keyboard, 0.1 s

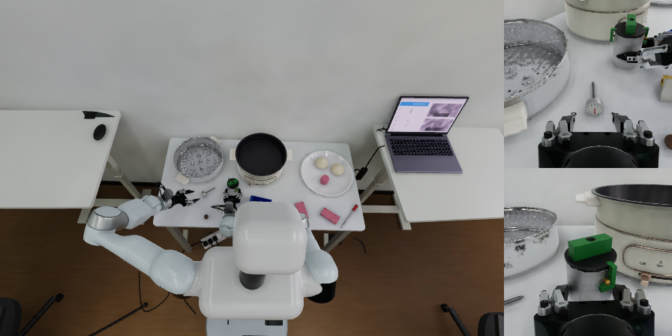R -88 1428 694, 2 42 91, 100 0 -3, 64. L -298 1408 638, 58 66 47, 63 1 -78, 53. Camera 1465, 1 86 50, 100 -1 0

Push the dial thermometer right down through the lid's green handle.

R> x41 L> d7 f8 w6
